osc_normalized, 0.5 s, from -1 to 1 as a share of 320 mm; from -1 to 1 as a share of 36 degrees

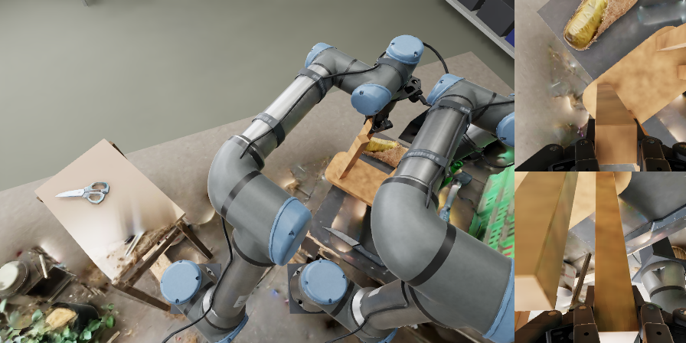R 301 -480 716, -16 55 -82, -95 -30 -2, 32. L 463 -386 726, 4 -10 -99, -95 -30 -1, 32. Camera -88 -24 1460, 47 1 -88, 0 -100 -1

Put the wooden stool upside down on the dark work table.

[-0.041, -0.043, -0.035, -0.001, 0.004, -0.007, 0.99, -0.039, -0.047, -0.034, -0.002, -0.001, -0.006, 1.00]
